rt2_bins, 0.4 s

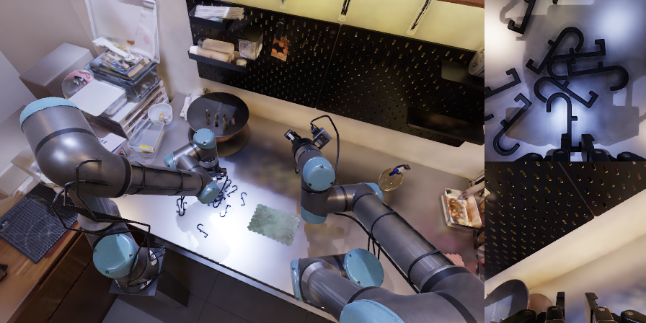R 421 -183 295, 84 5 -55, -32 -76 -56, 23. L 380 139 15, 1 1 -100, -19 98 1, 15. Camera -192 -24 1038, 56 3 -83, 6 -100 0

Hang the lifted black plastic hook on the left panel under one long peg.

0 128 128 128 128 128 128 188 131 121 156 121 126 120 254
